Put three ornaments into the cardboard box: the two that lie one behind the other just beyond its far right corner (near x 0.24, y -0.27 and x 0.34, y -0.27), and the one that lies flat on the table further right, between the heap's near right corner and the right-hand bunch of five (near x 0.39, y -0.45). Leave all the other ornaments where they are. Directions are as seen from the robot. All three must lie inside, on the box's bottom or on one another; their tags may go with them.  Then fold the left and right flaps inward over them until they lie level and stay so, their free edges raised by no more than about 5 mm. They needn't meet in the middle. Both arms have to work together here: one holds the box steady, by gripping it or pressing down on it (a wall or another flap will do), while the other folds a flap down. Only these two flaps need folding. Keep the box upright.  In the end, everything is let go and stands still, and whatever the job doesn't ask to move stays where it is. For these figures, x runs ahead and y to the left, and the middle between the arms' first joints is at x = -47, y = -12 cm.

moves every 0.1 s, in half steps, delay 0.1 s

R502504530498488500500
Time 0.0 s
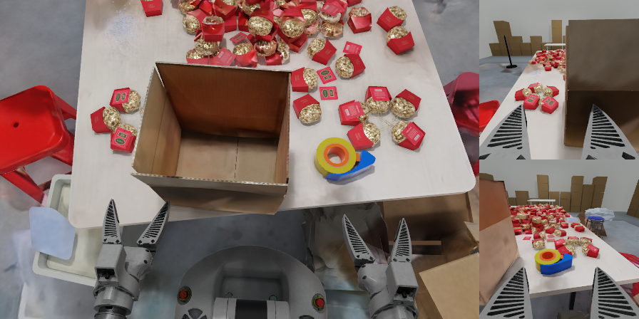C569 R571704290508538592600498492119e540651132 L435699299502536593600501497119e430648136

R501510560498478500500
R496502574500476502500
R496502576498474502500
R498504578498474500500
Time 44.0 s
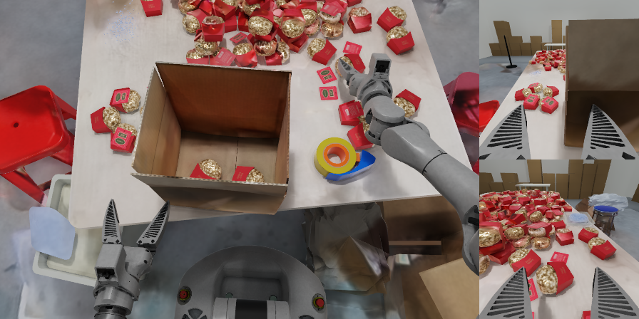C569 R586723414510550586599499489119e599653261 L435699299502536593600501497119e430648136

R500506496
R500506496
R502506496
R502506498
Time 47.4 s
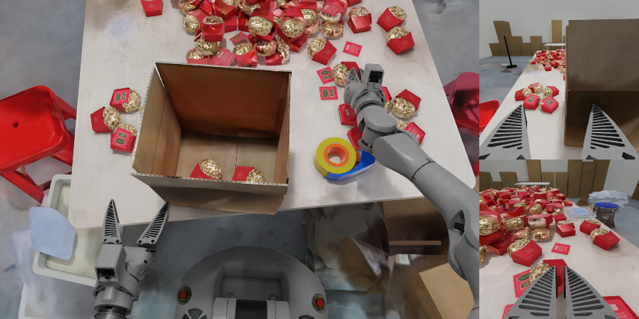C569 R584731411511550586599500488024e596659259 L435699299502536593600501497119e430648136

R484448465500500500540
R493466480500500500540
R502482498502498500540
R502492502500500498540
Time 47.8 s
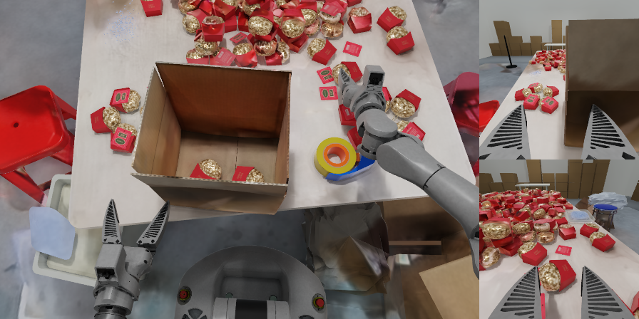C569 R581724405511550586599500488085e603655255 L435699299502536593600501497119e430648136

R498492504500500498528
R496492504500498500512
R498494504
R500496502
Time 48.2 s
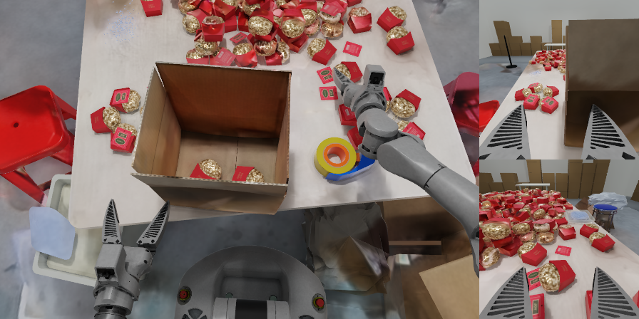C569 R581723405510550586599500488119e603655255 L435699299502536593600501497119e430648136

R500496502
hold
hold
hold
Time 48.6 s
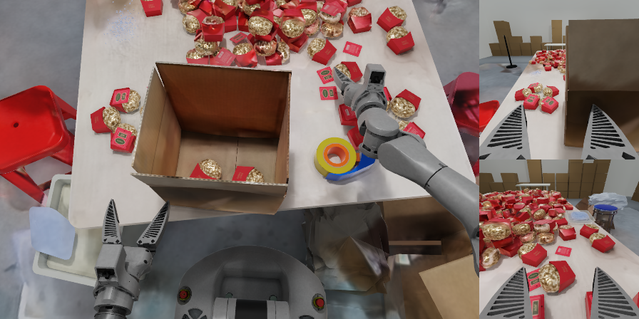C569 R581723405510550586599500488119e603655256 L435699299502536593600501497119e430648136

hold
R499528514494496500500
R497554526488492501500
R495550520488494501500
R493548520490494501500
R493554526490494501500
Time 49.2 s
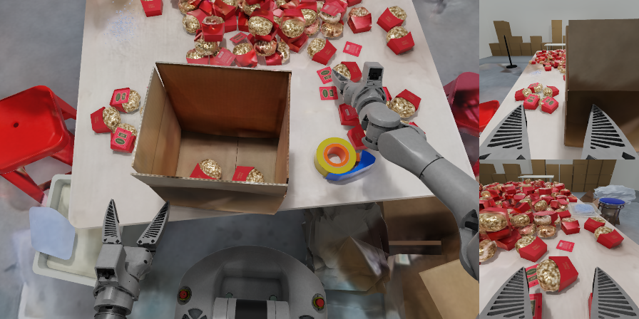C569 R581731410507556583600499493119e597656260 L435699299502536593600501497119e430648136

R495552526494496500500
R493542524
R495530512
R492518502
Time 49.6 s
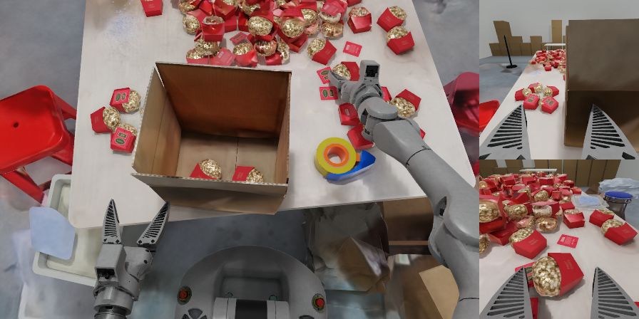C569 R581739415504558581600500495119e587659266 L435699299502536593600501497119e430648136

R496510500500500500460
R498508498500500500460
R498506496500500500460
R498506496500500500460
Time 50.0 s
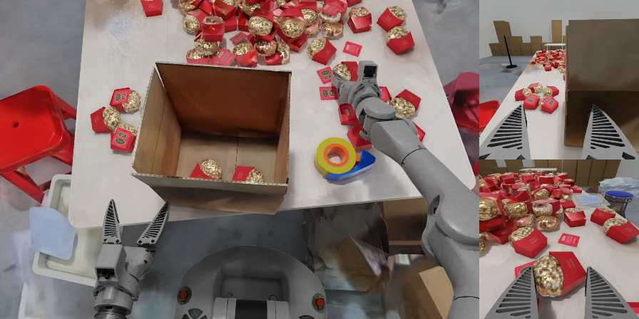C569 R581740415504559581600500495093e585660266 L435699299502536593600501497119e430648136

R500506498500500500460
R502506498500500498460
R497468488
R495428480498498500490
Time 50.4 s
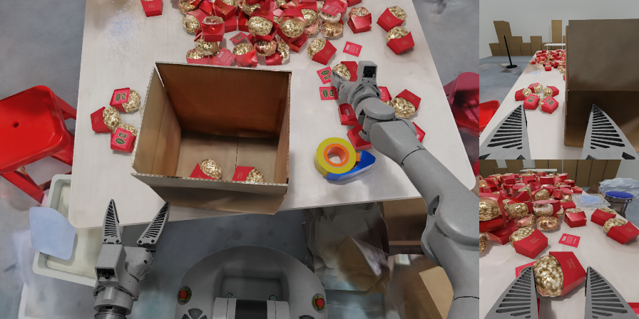C569 R580740415505558581600499495093e587659266 L435699299502536593600501497119e430648136

R489400475500494502490
R484392471500492500490e567466470
R476394463500490500490e556468469
R473414451498488498490
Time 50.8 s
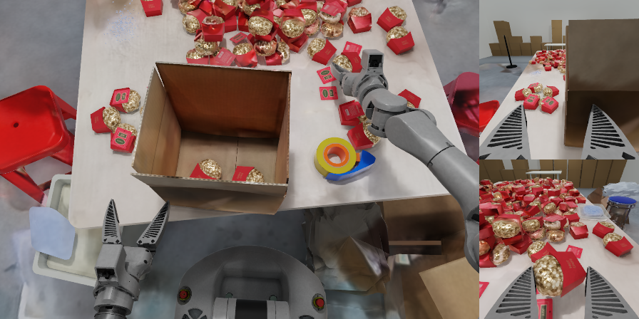C569 R576721409500559581600500500093e600651261 L435699299502536593600501497119e430648136

R470408454496486498490
R466390460498486500490
R464388458500486500490
R464392456500486498490e527468483
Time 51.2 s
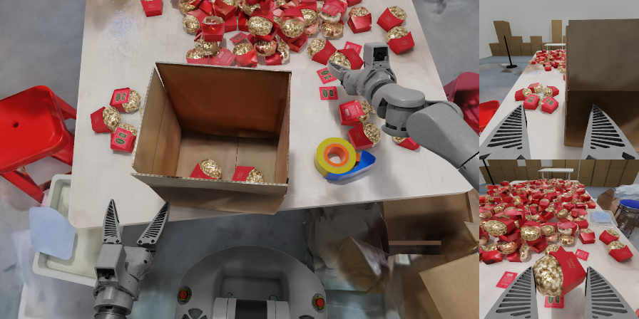C569 R568703399492561579600500510093e609644256 L435699299502536593600501497119e430648136

R462394454500486498490e519472487
R457414446496486498490
R476450467496492498490
R496472494
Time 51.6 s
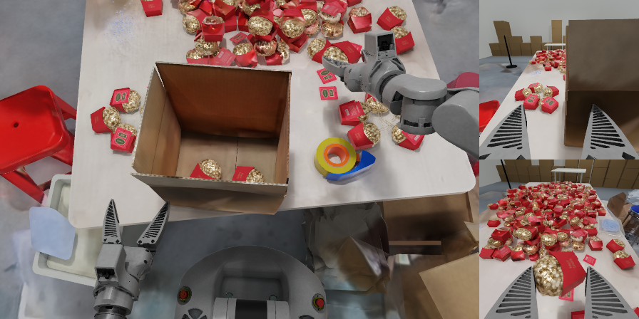C569 R560685390485562577598500519093e613638254 L435699299502536593600501497119e430648136

R500494500
R500494500
R500494500
hold
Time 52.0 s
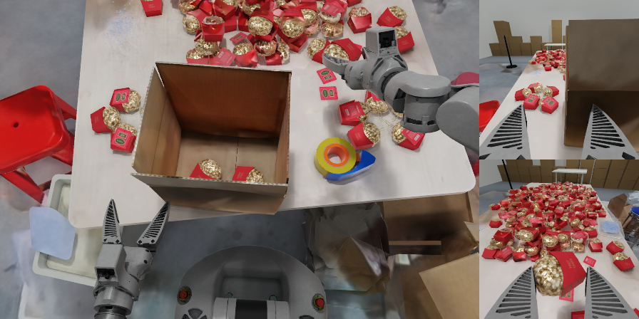C569 R559683390485562577598499519093e613636254 L435699299502536593600501497119e430648136

hold
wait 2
R481462477500494500490
R462426454500488500490
R457408446500486500490
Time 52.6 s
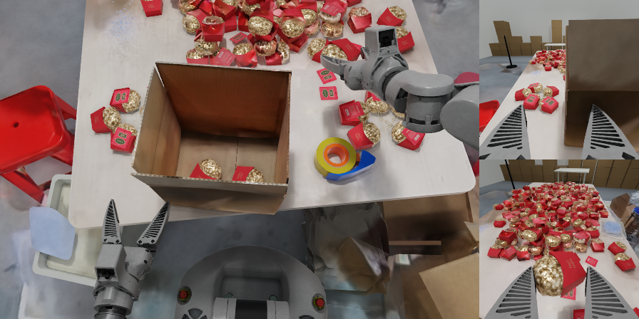C569 R556678386483563576597500522093e614634254 L435699299502536593600501497119e430648136

R457408444500488500490
R453412444500488498490
R447418443500486498490
R437428439498486498490e491476517
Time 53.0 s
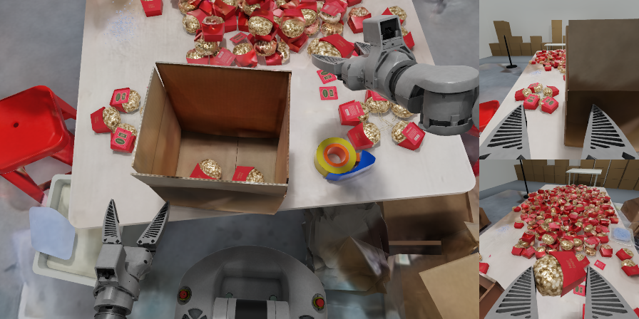C569 R546661374475563573595500531093e616627253 L435699299502536593600501497119e430648136

R431436438498488496490e487476523
R431466444496490496490
R440470455496492498490
R444474459496492498490
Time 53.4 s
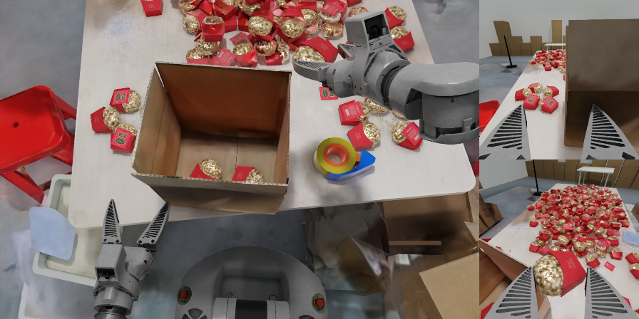C569 R533650362471566570592500538093e614622257 L435699299502536593600501497119e430648136

R463482474498494498490
R459492474498496496490
R446498465494496496490e487460515
R434492461494496498490e483448517
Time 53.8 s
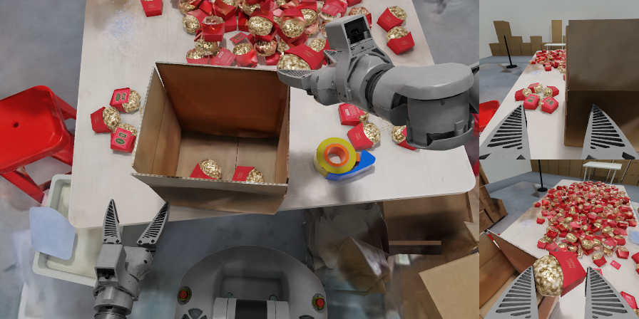C569 R524648355470569566591500542093e611618261 L435699299502536593600501497119e430648136

R457472482
R457492482498498498490
R446516473490500495490
R434518469490500495490e467440524
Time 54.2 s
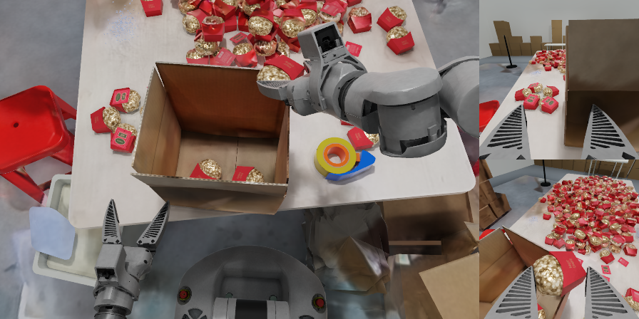C569 R514649349471573562590500543093e608611264 L435699299502536593600501497119e430648136

R455494486
R459506490496500498490
R453540484488500497490e465468522
R447544485490502495490
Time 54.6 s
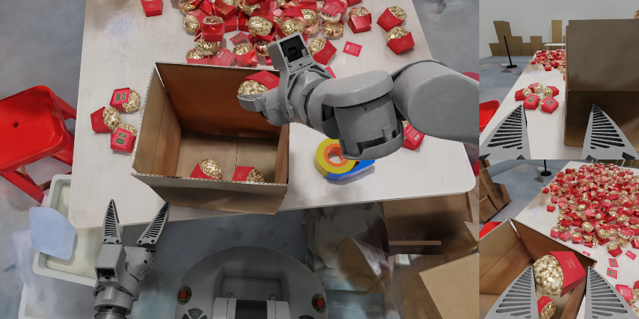C569 R505654344473578557590500543093e602603268 L435699299502536593600501497119e430648136

R462520492
R470534498494502498490
R472556499490502497490e465480518
R468570498486502495490e457478520
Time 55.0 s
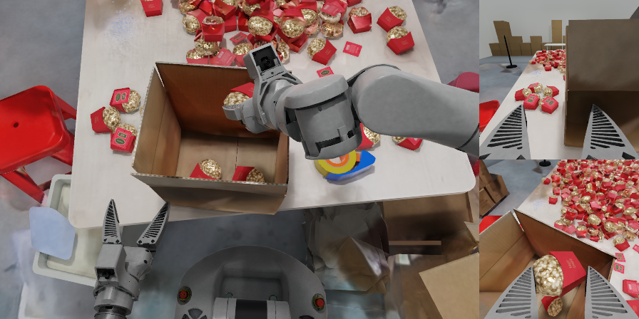C569 R498662343476582553591499542093e595600272 L435699299502536593600501497119e430648136

R474530501494502498490
R476538503494502498490
R478560505492504496490e465494516
R474578501488504497490e457494518
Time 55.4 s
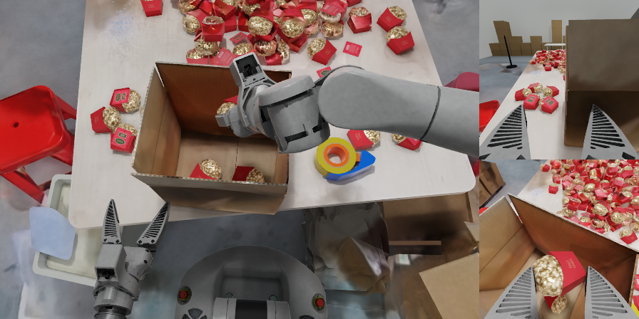C569 R494672343480586547591499541093e589598275 L435699299502536593600501497119e430648136

R478538503
R482542505496502498490
R482562505492502496490e463500514
R478578503490502497490e455502516
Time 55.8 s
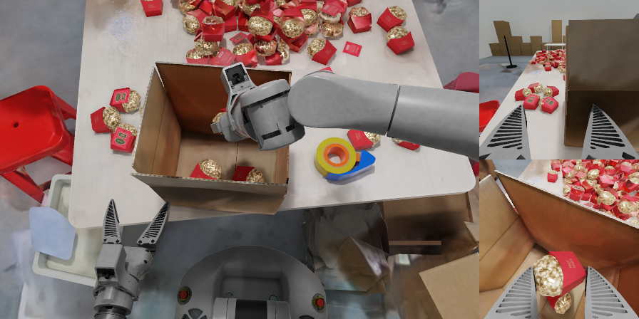C569 R490684343482589543592499539092e582598278 L435699299502536593600501497119e430648136

R480542507
R482544505496502498490
R484566505494502498490
R480580505492502498490e459524516
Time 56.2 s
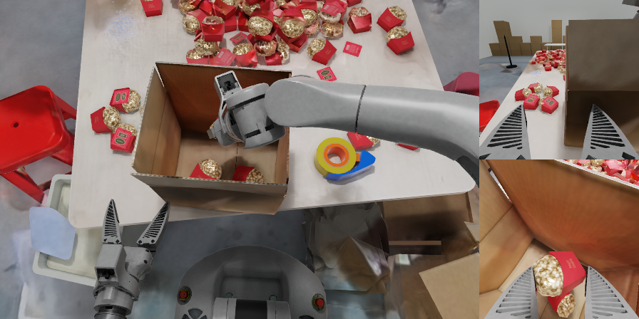C569 R487694344485591539593499538092e575599281 L435699299502536593600501497119e430648136

R486556503494502498490e468508510
R484548505496502498490
R484564507494502498490
R484578505492502498490
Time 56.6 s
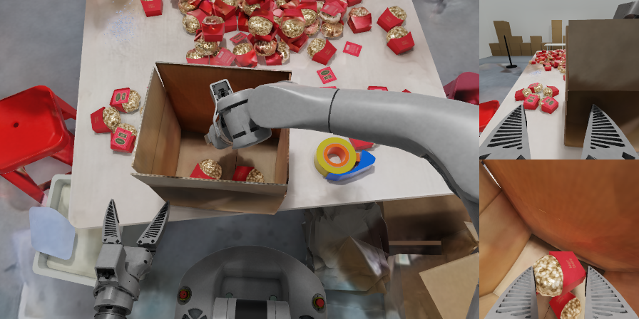C569 R484706346487592536593499536092e569603283 L435699299502536593600501497119e430648136

R484580503492500498490
R486582503492500498490
R490566499494500498490
R490562499496500498490
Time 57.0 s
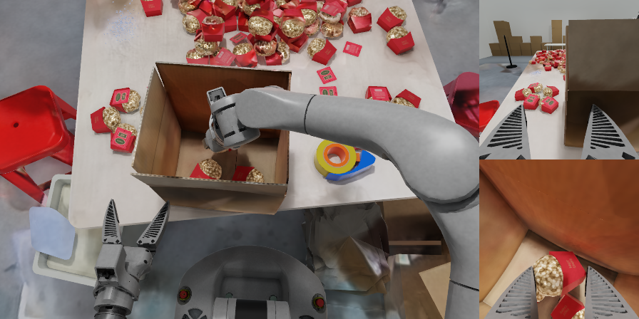C569 R482720348488594532594500535092e562612285 L435699299502536593600501497119e430648136

R490568501496500498490
R494566496
R498558494
R500534496498500498519
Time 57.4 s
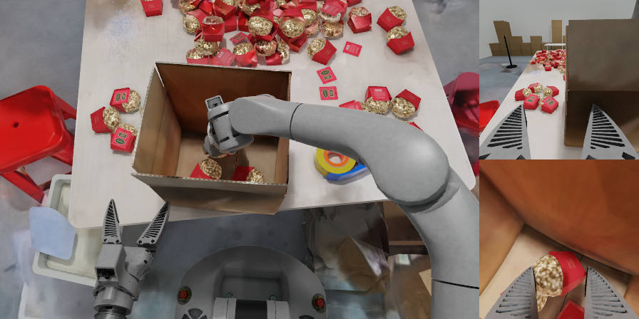C569 R480731348489595530594500535092e557619285 L435699299502536593600501497119e430648136

R498514498500500500519
R500506498500500500517
R502506500
R502506502
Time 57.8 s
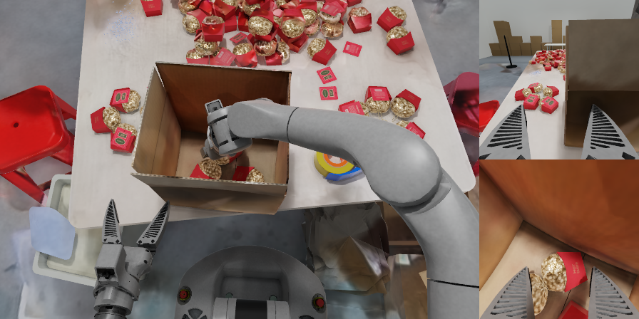C569 R480733347489595529594500535109e556621285 L435699299502536593600501497119e430648136

R500506500
hold
R498454496500498500500
R495406490
